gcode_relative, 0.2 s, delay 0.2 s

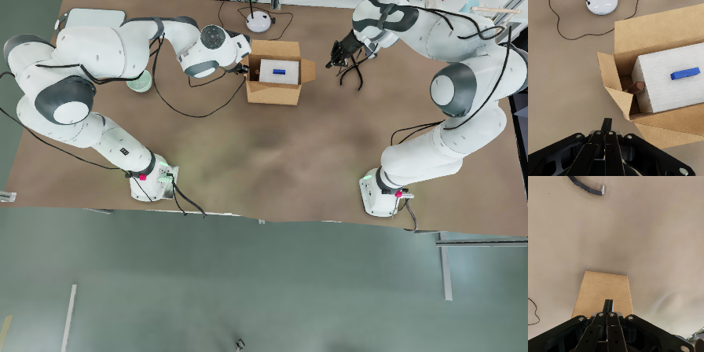R 460 -250 207, -15 47 -87, -96 -26 2, 0. L 382 142 238, 36 -9 -93, -22 -98 0, 0. Camera -317 -10 1201, 26 1 -97, 6 -100 1

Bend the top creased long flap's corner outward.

T1 G91 G1 X0.0 Y0.0 Z0.0 A0.0 B0.0 C0.0 S0.4
T2 G91 G1 X-13.8 Y-16.7 Z-8.8 A0.0 B0.0 C0.0 S0.0
